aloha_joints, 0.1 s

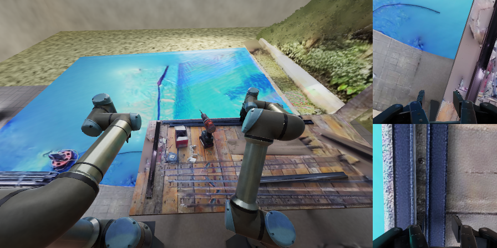R joints 71 -43 69 -116 -90 -108, 763 -431 28, 0 -1 -100, -100 1 0, 46. L joints 88 -94 110 -106 -90 161, 450 424 220, 0 1 -100, 30 -95 -1, 48. Camera -97 56 928, 69 -2 -72, -3 -100 -1
[1.534, -1.636, 1.923, -1.855, -1.564, 2.805, 0.54, 1.233, -0.753, 1.204, -2.031, -1.573, -1.884, 0.52]

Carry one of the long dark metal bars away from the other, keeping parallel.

[1.534, -1.636, 1.923, -1.855, -1.564, 2.805, 0.55, 1.233, -0.752, 1.204, -2.032, -1.573, -1.884, 0.52]
